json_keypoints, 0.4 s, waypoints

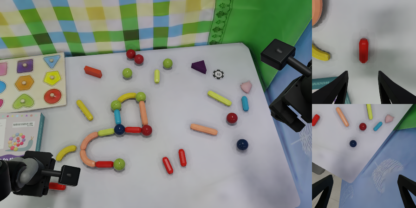R 277 -257 339, 29 -1 -96, 61 -77 19, 89. L 231 308 90, 1 -1 -100, -98 20 -1, 40. Camera 43 40 830, 46 -5 -89, -11 -99 0
{"right": {"points": [242.1, -255.1, 453.6, 243.5, -215.0, 328.1, 309.5, -298.6, 349.1]}, "left": {"points": [230.2, 309.0, 209.6, 201.8, 314.1, 89.4, 260.5, 302.3, 89.9]}}

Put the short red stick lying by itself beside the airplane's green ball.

{"left": {"points": [227.5, 312.7, 196.3, 198.5, 318.1, 76.1, 257.2, 306.3, 76.4]}}
